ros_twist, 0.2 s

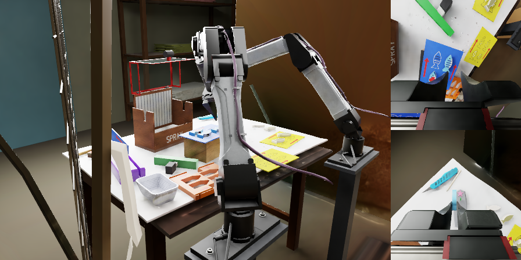R 553 -290 109, 57 -61 -55, -75 -66 -5, 11. L 326 -9 146, -3 -45 -89, -89 -39 22, 33. Camera -345 777 427, 68 -67 -31, -71 -71 -1

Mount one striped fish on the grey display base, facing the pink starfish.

right_twist: {linear: {x: 0.002, y: -0.001, z: 0.001}, angular: {x: 0.00, y: 0.00, z: 0.00}}
right_gripper: {position: 0.000}
left_twist: {linear: {x: 0.011, y: -0.014, z: -0.019}, angular: {x: 0.15, y: -0.30, z: -0.47}}
left_gripper: {position: 0.032}
